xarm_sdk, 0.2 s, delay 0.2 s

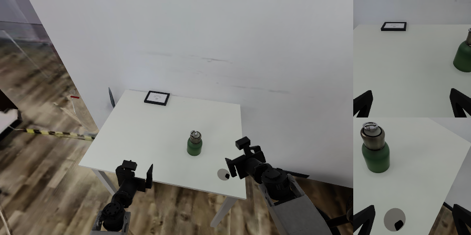R 499 -189 189, 79 16 -59, 34 -92 20, 89. L 488 194 157, 93 -24 -28, -25 -97 0, 89. Base. Camera 154 61 798, 67 -2 -74, -4 -100 0
right.set_servo_cartesian([498.5, -188.7, 189.5, 161.0, -51.5, 35.2])
right.set_gripper_position(844)
left.set_servo_cartesian([487.9, 194.2, 156.5, 179.7, -73.8, -14.3])
left.set_gripper_position(842)
base.move(0.0, 0.0, 0.0)

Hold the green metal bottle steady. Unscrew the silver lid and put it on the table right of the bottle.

right.set_servo_cartesian([529.5, -172.5, 198.7, 154.9, -42.9, 48.7])
left.set_servo_cartesian([508.4, 155.3, 126.7, 176.7, -75.4, -20.5])
base.move(0.2, -0.1, 0.0)
